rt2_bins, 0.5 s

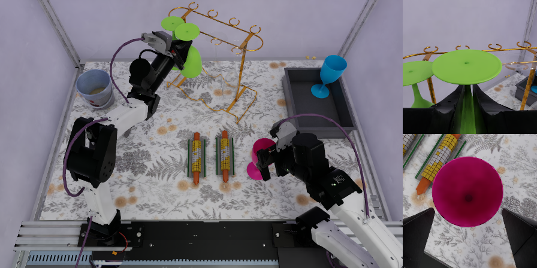R 203 -191 156, 70 41 -58, 50 -87 0, 90. L 516 64 333, 74 -57 36, -60 -80 -2, 11. Camera -173 11 945, 50 1 -86, 1 -100 -1

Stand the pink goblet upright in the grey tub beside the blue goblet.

0 137 133 121 128 127 128 0 131 124 127 128 128 128 255
